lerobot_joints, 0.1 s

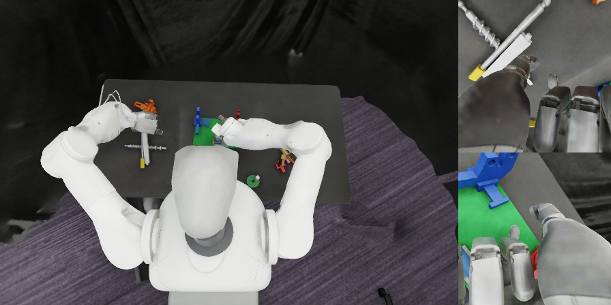R joints 96 -23 -34 88 106 -37 21, 499 -24 69, 73 56 -40, 41 11 90, 34, tips -40 -78 198, -37 -118 196, -17 -77 100, 3 -78 93, 23 -84 83. L joints 121 -36 -77 77 -129 -46 24, 460 277 81, 30 7 -95, 7 -100 -5, 29, tips -45 76 198, -43 112 197, -20 75 101, 1 77 96, 18 80 85. Camera -9 -42 1240, 30 -2 -95, -2 -100 1
{"right_j1.pos": 95.9, "right_j2.pos": -23.2, "right_j3.pos": -34.2, "right_j4.pos": 88.4, "right_j5.pos": 106.1, "right_j6.pos": -36.7, "right_j7.pos": 21.0, "right_grip.pos": 35, "right_thumb_x.pos": -40.4, "right_thumb_y.pos": -77.6, "right_thumb_z.pos": 197.6, "right_index_x.pos": -37.2, "right_index_y.pos": -118.3, "right_index_z.pos": 196.2, "right_middle_x.pos": -17.2, "right_middle_y.pos": -77.3, "right_middle_z.pos": 99.8, "right_ring_x.pos": 2.7, "right_ring_y.pos": -78.4, "right_ring_z.pos": 93.2, "right_little_x.pos": 22.6, "right_little_y.pos": -83.7, "right_little_z.pos": 83.4, "left_j1.pos": 121.4, "left_j2.pos": -35.6, "left_j3.pos": -76.5, "left_j4.pos": 77.4, "left_j5.pos": -129.1, "left_j6.pos": -46.1, "left_j7.pos": 24.3, "left_grip.pos": 30, "left_thumb_x.pos": -44.9, "left_thumb_y.pos": 75.9, "left_thumb_z.pos": 197.7, "left_index_x.pos": -42.6, "left_index_y.pos": 112.4, "left_index_z.pos": 197.4, "left_middle_x.pos": -19.7, "left_middle_y.pos": 74.9, "left_middle_z.pos": 100.6, "left_ring_x.pos": 0.8, "left_ring_y.pos": 77.0, "left_ring_z.pos": 95.7, "left_little_x.pos": 18.1, "left_little_y.pos": 80.3, "left_little_z.pos": 85.4}

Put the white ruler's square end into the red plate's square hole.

{"right_j1.pos": 95.9, "right_j2.pos": -23.2, "right_j3.pos": -34.2, "right_j4.pos": 88.4, "right_j5.pos": 106.1, "right_j6.pos": -36.7, "right_j7.pos": 21.0, "right_grip.pos": 38, "right_thumb_x.pos": -40.0, "right_thumb_y.pos": -78.5, "right_thumb_z.pos": 197.2, "right_index_x.pos": -37.2, "right_index_y.pos": -118.1, "right_index_z.pos": 196.2, "right_middle_x.pos": -17.2, "right_middle_y.pos": -77.3, "right_middle_z.pos": 99.8, "right_ring_x.pos": 2.7, "right_ring_y.pos": -78.4, "right_ring_z.pos": 93.2, "right_little_x.pos": 22.6, "right_little_y.pos": -83.7, "right_little_z.pos": 83.4, "left_j1.pos": 121.4, "left_j2.pos": -36.1, "left_j3.pos": -77.0, "left_j4.pos": 76.6, "left_j5.pos": -127.8, "left_j6.pos": -46.8, "left_j7.pos": 26.1, "left_grip.pos": 33, "left_thumb_x.pos": -44.8, "left_thumb_y.pos": 76.0, "left_thumb_z.pos": 197.6, "left_index_x.pos": -42.5, "left_index_y.pos": 112.1, "left_index_z.pos": 197.3, "left_middle_x.pos": -19.6, "left_middle_y.pos": 74.9, "left_middle_z.pos": 100.6, "left_ring_x.pos": 0.8, "left_ring_y.pos": 76.9, "left_ring_z.pos": 95.7, "left_little_x.pos": 18.0, "left_little_y.pos": 80.4, "left_little_z.pos": 85.3}
